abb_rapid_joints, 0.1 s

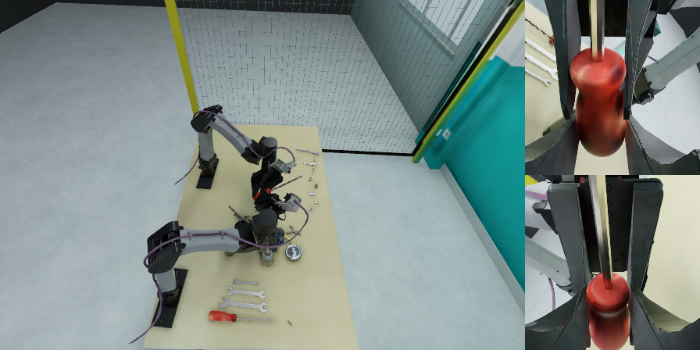R joints 24 101 72 31 -64 48, 336 14 287, 4 100 2, 69 -2 -73, 27. L joints -21 96 61 33 69 -46, 307 14 260, 0 -100 -1, -68 -1 73, 32. Camera 371 -534 1057, -6 63 -77, 100 10 1
T_ROB_R: MoveAbsJ [23.7,100.6,71.5,31.0,-64.2,48.3], vmax, fine, tool0;
T_ROB_R: g_MoveTo 27.0;
T_ROB_L: MoveAbsJ [-20.6,95.9,61.2,33.4,69.0,-45.6], vmax, fine, tool0;
T_ROB_L: g_MoveTo 31.8;

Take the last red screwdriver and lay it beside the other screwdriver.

T_ROB_R: g_MoveTo 0.0;
T_ROB_L: g_MoveTo 0.0;
